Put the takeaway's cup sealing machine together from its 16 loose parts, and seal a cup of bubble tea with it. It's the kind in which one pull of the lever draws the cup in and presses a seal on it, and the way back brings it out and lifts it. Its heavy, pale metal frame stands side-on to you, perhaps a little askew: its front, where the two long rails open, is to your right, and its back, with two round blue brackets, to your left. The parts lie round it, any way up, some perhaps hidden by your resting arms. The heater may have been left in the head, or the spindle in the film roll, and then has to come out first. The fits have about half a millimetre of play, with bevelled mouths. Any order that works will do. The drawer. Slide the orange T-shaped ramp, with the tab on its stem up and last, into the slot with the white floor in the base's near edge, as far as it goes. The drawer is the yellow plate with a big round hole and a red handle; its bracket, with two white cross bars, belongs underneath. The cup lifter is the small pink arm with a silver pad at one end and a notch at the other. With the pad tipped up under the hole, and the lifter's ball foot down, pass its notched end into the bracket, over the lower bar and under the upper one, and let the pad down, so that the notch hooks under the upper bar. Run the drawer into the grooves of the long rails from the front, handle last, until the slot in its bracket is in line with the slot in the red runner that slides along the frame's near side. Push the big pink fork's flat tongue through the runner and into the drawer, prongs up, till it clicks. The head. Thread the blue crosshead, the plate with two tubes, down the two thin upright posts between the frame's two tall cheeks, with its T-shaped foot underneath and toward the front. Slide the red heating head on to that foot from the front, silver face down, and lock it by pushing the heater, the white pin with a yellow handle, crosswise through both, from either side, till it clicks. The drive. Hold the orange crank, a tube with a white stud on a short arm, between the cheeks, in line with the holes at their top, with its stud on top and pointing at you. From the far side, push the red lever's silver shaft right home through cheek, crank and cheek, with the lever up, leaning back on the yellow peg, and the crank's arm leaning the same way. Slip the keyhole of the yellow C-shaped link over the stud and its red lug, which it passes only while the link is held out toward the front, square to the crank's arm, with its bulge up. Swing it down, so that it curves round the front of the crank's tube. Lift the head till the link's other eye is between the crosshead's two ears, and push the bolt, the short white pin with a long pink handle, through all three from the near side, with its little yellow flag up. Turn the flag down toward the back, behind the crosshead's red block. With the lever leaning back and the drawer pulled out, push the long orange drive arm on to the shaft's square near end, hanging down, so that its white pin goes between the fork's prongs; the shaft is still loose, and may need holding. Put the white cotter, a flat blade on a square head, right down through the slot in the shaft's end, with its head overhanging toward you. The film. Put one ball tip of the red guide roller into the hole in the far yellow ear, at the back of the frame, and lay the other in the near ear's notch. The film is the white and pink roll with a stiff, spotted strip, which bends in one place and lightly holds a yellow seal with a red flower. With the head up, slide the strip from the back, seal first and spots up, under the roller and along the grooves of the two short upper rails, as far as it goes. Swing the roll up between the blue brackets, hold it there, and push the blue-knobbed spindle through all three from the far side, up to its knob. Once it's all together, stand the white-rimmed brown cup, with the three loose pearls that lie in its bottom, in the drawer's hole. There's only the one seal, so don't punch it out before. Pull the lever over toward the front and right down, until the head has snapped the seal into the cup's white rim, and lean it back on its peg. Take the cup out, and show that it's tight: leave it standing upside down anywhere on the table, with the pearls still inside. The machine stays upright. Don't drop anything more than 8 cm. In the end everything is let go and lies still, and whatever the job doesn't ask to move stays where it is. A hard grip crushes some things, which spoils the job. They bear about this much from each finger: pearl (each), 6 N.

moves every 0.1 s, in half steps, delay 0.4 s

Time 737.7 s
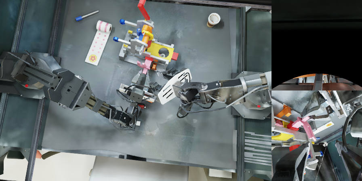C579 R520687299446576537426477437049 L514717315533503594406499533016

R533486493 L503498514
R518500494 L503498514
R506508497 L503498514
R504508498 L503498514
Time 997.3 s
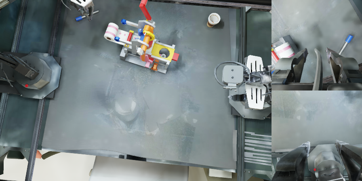C579 R581672285474597500509502600048 L453697366518597481435526571041

R493518495501498490500 L449562533512522515500
R495518494501498490500 L455558531509518513500
R493516495499498490500 L462550524507512511500
R493518495499498490500 L470544521505510510500
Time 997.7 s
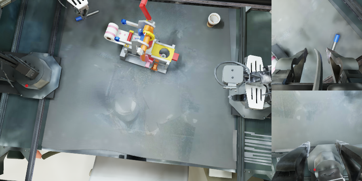C579 R581672285474597500509502600048 L445704371508599487445515582041

R493518495501498490500 L476538517505508508500
R493518495501498490500 L479532512503506506500
R494518497501498490500 L481526510503504506500
R493518495499498490500 L481524510501504506500
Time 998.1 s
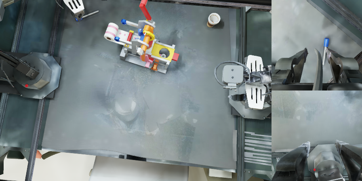C579 R581672285474597500509502600048 L440712375501600493453507588041

R495518494501498490500 L481524510501504506500
R493518495501498490500 L483524508500504504500
R493518495501498490500 L483522510502504504500
R493518495499498490500 L485520508
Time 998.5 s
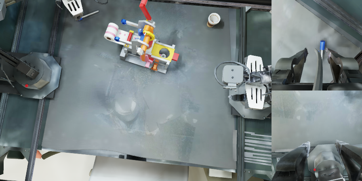C579 R581672285474597500509502600048 L438715377499600495456504590041

R495518494499498490500 L488516505
R495518494501498490500 L490512503
R493518495501498490500 L490510503
R493518495501498490500 L492510503
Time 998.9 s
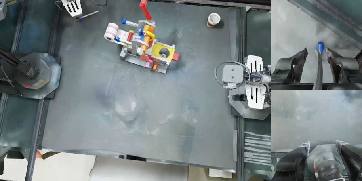C579 R581672286474597501509502600048 L436717378498600497459502591041

R495518494499498490500 L490510503
R495518494499498488500 L490510503
R493518495501498490500 L492508503
R493518495501498490500 L492510503
R493516495501498490500 L490508503
R493518495499498490500 L492508503
R493516495499498490500 L492510503
R493516495499498490500 L492510503
R493516495501498490500 L492508503
R493518495501498490500 L492508503
R493516495501498490500 L492510503
R493516495501498490500 L492508503
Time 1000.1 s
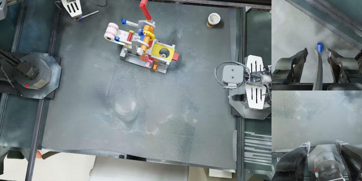C579 R581672285474597500509502600048 L436718378497600497459501591041

R496518496501498490500 L492508503
R493516495499498490500 L492508503
R493516495499498490500 L492508503
R493518495499498490500 L492508503
R495518494501498490500 L494508503
R493518495501498490500 L494504503
R493518495501498490500 L498502500
R493518495501498490500
R495518494501498490500
R493516495499498490500 L498508500
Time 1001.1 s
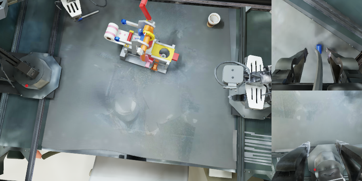C579 R581672285474597500509502600048 L435719378497600497458502591041

R493518495499498490500 L498514500
R493518495501498490500 L500514500
R493518495501498490500 L498516498
R495518494501498490500 L500516500
R495518494499498490500 L498514500
R493518495499498490500 L498516498
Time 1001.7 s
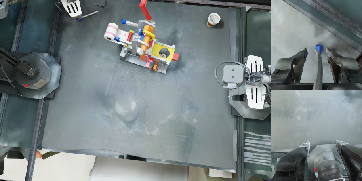C579 R581672285474597500509502600048 L435720378497600497458502591041

R493518495501498488500 L498516498
R495518494501498490500 L498514498
R493516495501498490500 L498516500
R493518495499498490500 L500516500
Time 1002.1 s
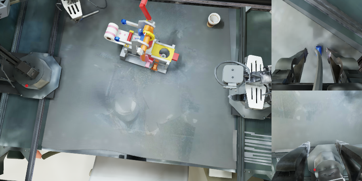C579 R581672285474597500509502600048 L435722378497600497458502591041

R493516495499498490500 L498514498
R493516495499498490500 L498516498
R493516495501498490500 L498516498
R495516494501498490500 L498514498
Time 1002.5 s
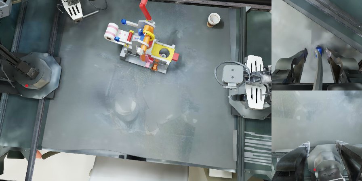C579 R581672286474597501509502600048 L435725378497600497459502591041

R494516497501498490500 L498514500
R494516497501498490500 L498516500
R493516495501498490500 L498516498
R495518494499498490500 L498510498
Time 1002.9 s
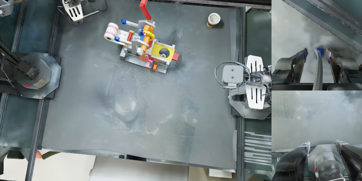C579 R581672285474597500509502600048 L435727378497600497459502591041

R495518494499498490500 L498506496
R495518494501498490500
R493518495501498490500
R494518497501498490500
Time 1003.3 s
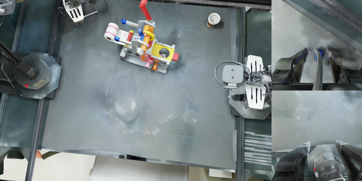C579 R581672286474597501509502600048 L435729378497600497459502591041

R493518495499498490500
R495518494499498490500
R493518495499498490500
R493518495501498490500
R493518495501498490500
R493518495501498490500
R494518497501498490500
R494518497501498490500
R495518494499498490500
R493518495499498490500
R493520495501498488500
R494520497501498488500
R493516495501498490500
R494516497501498490500
R493516495499498490500
R493516495499498490500
R495518494501498490500
R495516494501498490500
R493518495501498490500
R493518495501498490500
R494518497501498490500
R495518494499498488500 L500498502500498500460
R495518494499498490500 L498500500498498502460
R495518494501498490500 L500500502500500500475
R493518495501498490500 L500500502500500500486
R493518495501498490500 L500500502500500500486
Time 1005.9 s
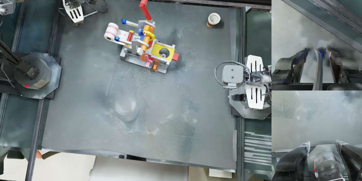C579 R581672286474597501509502600048 L435730378496600496458502591026

R493518495499498490500 L500500502500500500486
R493516495499498490500
R493518495501498490500
R495518494501498490500
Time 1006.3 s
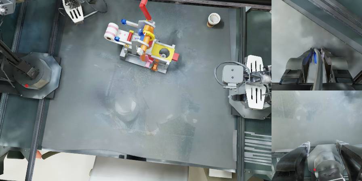C579 R581672285474597500509502600048 L434730378496600496458502591015

R493516495499498490500
R495518494499498490500
R494518497501498490500
R493518495501498490500
R493518495501498490500
R493518495501498490500
R495518494499498490500
R493518495499498490500
R493518495501498490500
R495518494501498488500
R493518495501498490500
R495518494499498490500
R493518495499498490500
R493518495501498490500
R493518495501498490500
R493518495501498490500
R493518495499498490500
R494518497501498490500
R493518495501498490500
R493518495501498490500
R493518495499498490500
R495518494499498488500
R495518494501498490500 L502478500
R493518495501498490500 L502460502
R478522498516500494460 L508446503502490496490
R462526502530502499460 L515440505501480492490
R440530498538500500465 L519448504503470488490
R423536498540500500484 L522456504503466486490
R432532499532500499500 L519468504503474488490
R428528499528498499500 L519470504501476488490
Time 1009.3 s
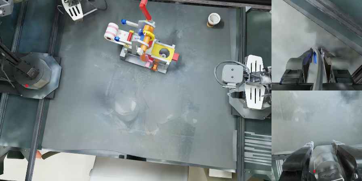C579 R579672286472596508512496599015 L435724378497600495453503588015

R420528502528500501500 L518472502499474488490
R412530501528500501500 L521470504499472488490
R435524496520498500500 L514476503501482492490
R436526498520500498500 L516474502501484492490
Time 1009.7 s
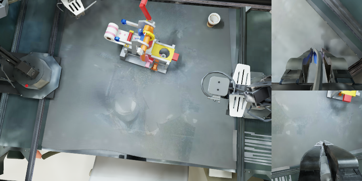C579 R568675287469591526515477596000 L438719378504600494438507578015

R426528501522500500500 L519472504501478490490
R414532503524500500500 L519470506499474488490
R438526500518500498500 L515476505501482490490
R436528504518500500500 L514476503499482490490
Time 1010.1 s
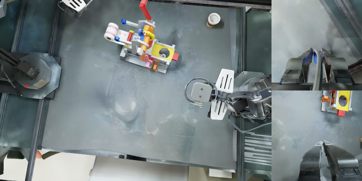C579 R557678288466586538517466592000 L440716378509599494428511569015

R427530509520502500500 L518472502499478490490
R415534513522502502500 L521470504499474488490
R439528512516502500500 L517474504501482490490
R439528514516502498500 L517474504499482490490
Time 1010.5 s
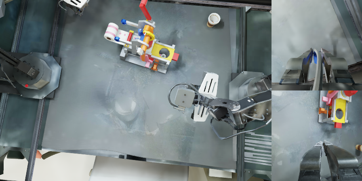C579 R546680289464581547519457588000 L442714378514599493420516558015

R430530519518502500500 L519474504497478490490
R418534524520504502500 L519470506497476488490
R442530518516502500500 L515474505499484490490
R442530522516502500500 L514474503497482490490
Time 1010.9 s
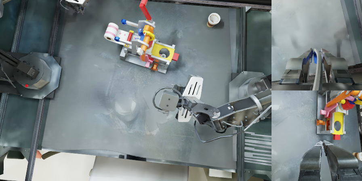C579 R534683291463575555521449584000 L445712379520598493414521547015

R432532527518502500500 L516474502495478490490
R423536532520504500500 L521470504495476490490
R444530526514504501500 L514474503497484492490
R444530526514502501500 L517474504497484490490
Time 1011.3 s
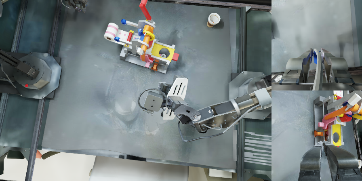C579 R523686294461568562523442578000 L447709379525597493410526534015

R437534530516502500500 L517472504495480490490
R428538541518504502500 L519470504495476488490
R449530531514502501500 L514474503497482490490
R449530533514502501500 L514476503495482490490
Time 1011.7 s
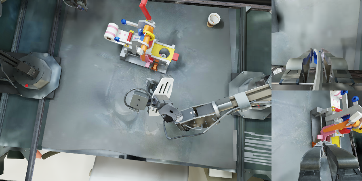C579 R513689298461562568526436573000 L449707379530595492407531522015

R442532540516502502500 L517474504493480491490
R435538549518504502500 L520472502493478491490
R454532539514504501500 L516476502495484492490
R456530541512502501500 L516476502495484490490
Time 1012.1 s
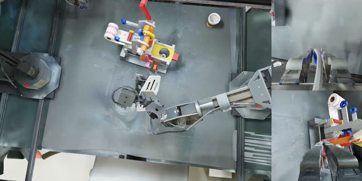C579 R503692304460555573528431567000 L451705380535593491407535507015

R448530545514502503500 L516474502493480491490
R441536556518502502500 L521470504491478489490
R460532544512504501500 L514476503493486493490
R462530546512504503500 L514476503493486491490
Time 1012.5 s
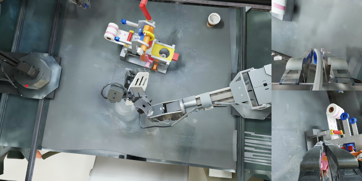C579 R494695311460548578530426561000 L454702380539591491408539494015

R455528551515502505500 L516476502491482491490
R450534563516502502500 L520474502489478489490
R467528550512502501500 L514478503493484493490
R471528553512504501500 L514480503491484493490
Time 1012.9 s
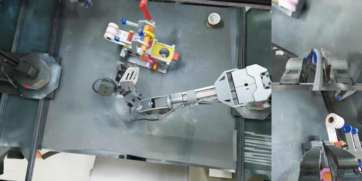C579 R485698319460541582532423554000 L456700380544589490411542481015

R466528558514502503500 L518478502489482491490
R462532564514502503500 L518476502487482491490
R473526555512504503500 L516482500489486493490
R487518531506502501500 L518480502485480491490
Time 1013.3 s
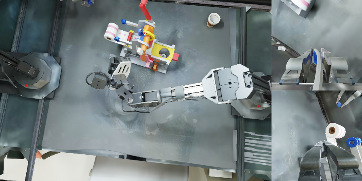C579 R478701328460534585535419548000 L458698381549587489416543467015

R495512509 L524478502479474488490
R496512500 L528476501473470487490
R498512496 L530474503473470487490
R498512498 L522482502483482492490
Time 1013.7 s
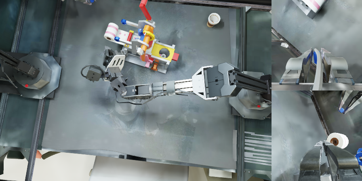C579 R474704337460527588536417542000 L461695381554584489422544454015

R498510498 L520482500483484492490
R500512498 L520484500481484492490
R498510498 L518482500481482492490
R498512498 L512486501487488493490
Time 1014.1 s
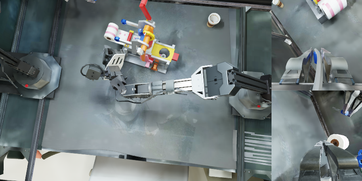C579 R473704337460527587536417543000 L465692381561578487435540435015

R498512498 L514488501489490495490
R500512498 L514488501487490495490
R500512498 L516486500485488493490
R500508498 L518486498483488494490
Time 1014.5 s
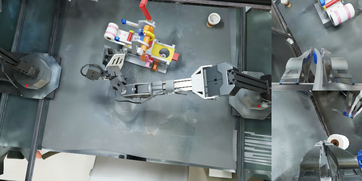C579 R473704337460527587536417543000 L467690382565575485443535425015

R500508498 L514488499487492495490
R500508498 L508492499494496497490
R500508498 L504494500
R500508498 L504494498
